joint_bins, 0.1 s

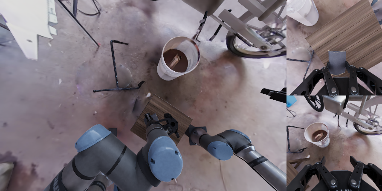R joints -72 -55 -112 -78 81 17, 378 -483 607, 46 -1 -89, -1 -100 0, 88. L joints -133 -83 -107 -80 90 23, 225 29 447, 0 -1 -100, -92 -39 0, 60. Camera 364 79 941, 4 -2 -100, -4 -100 2

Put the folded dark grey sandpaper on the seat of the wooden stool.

128 128 128 128 128 128 255 127 126 127 131 128 127 103
